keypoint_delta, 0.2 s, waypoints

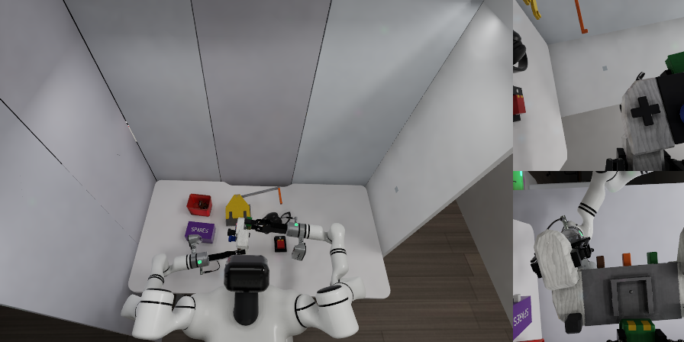R 1 1030 457, -99 -2 13, 2 -100 4, 33. L -42 1118 373, 99 -5 16, -1 -97 -23, 37. Camera 1337, 1 82 57, 100 -1 0

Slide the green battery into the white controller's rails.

R495500499500489501500510500 L500500500501536509499464492
